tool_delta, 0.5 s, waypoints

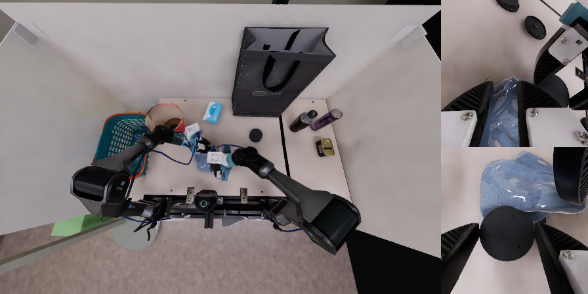R -16 640 95, -44 90 0, 10 5 99, 74. L -63 629 189, 77 64 -3, 31 -41 -86, 28. Camera 690, 0 96 28, 100 0 0

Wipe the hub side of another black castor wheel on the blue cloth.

R508497499497503500482 L494497502501497500499
